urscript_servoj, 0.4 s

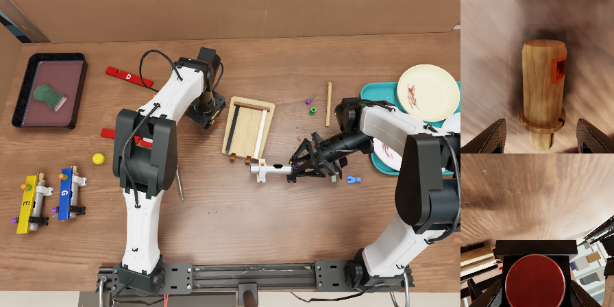R joints 1 113 65 -62 -51 92, 268 -119 77, -22 77 -60, -93 1 37, 42. L joints -16 136 108 -61 4 -68, 437 109 22, -1 -8 -100, 78 -62 4, 49. Camera 63 38 795, 33 2 -95, -2 -100 -3
servoj([0.0150, 1.9704, 1.1331, -1.0832, -0.8941, 1.6008]) # right
rq_move(142) # right
servoj([-0.2800, 2.3819, 1.8886, -1.0651, 0.0762, -1.1876]) # left
rq_move(122) # left

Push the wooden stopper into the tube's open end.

rq_move(255) # right
rq_move(255) # left
